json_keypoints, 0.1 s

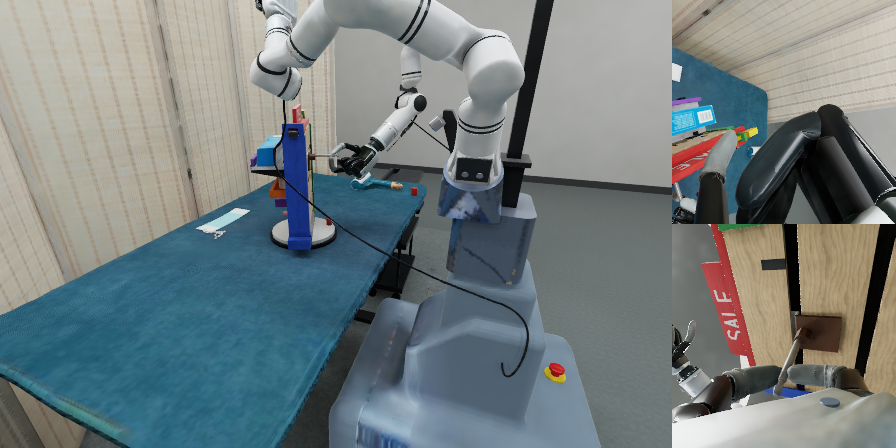R 394 -34 262, 75 57 33, 25 21 -94, 6, tips -1 99 112, -14 107 145, -15 87 76, -34 79 72, -51 80 66. L 509 47 583, 55 -72 -41, -3 -51 86, 88, tips 6 71 142, 17 149 151, 21 87 84, 37 78 73, 54 80 67. Camera 1 906 486, 34 -85 -40, -93 -37 -1
{"right": {"points": [304.2, -102.9, 222.6, 390.9, -36.9, 274.4, 397.5, -31.5, 250.0], "thumb": [-0.7, 98.9, 112.2], "index": [-14.4, 106.8, 145.4], "middle": [-15.4, 86.8, 76.4], "ring": [-34.2, 78.7, 72.5], "little": [-51.4, 80.2, 66.2]}, "left": {"points": [442.5, 133.4, 632.4, 507.3, 18.8, 629.1, 510.4, 74.3, 536.4], "thumb": [5.7, 70.8, 142.3], "index": [17.2, 149.4, 150.7], "middle": [21.2, 86.7, 83.7], "ring": [37.0, 77.6, 72.6], "little": [54.4, 80.3, 67.3]}}

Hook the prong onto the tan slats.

{"right": {"points": [304.2, -102.8, 222.5, 391.7, -36.3, 271.7, 396.7, -32.0, 252.9], "thumb": [-0.7, 98.8, 112.5]}, "left": {"points": [442.5, 133.4, 632.4, 507.2, 18.8, 629.3, 510.3, 74.5, 536.1], "thumb": [5.7, 70.9, 142.3], "index": [17.4, 148.6, 150.8], "ring": [37.0, 77.7, 72.5]}}
